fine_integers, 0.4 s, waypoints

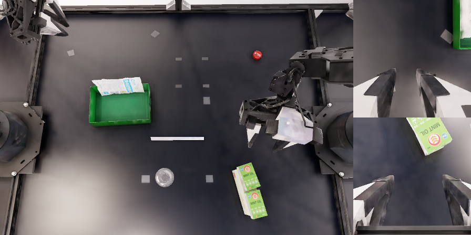R -32 -201 104, -56 10 -82, 20 98 -1, 52. L 237 268 174, 1 -42 -91, -100 -1 -1, 21. Camera -131 -4 693, 27 1 -96, 0 -100 -1
-3178,-20068,10422,-2610,-25175,-639,5168,23731,26786,17372,19913,-19817,4488,2129

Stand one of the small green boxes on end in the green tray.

-7157,-17207,11064,2344,-25158,825,5168,23467,26517,17299,19774,-19727,4372,2183
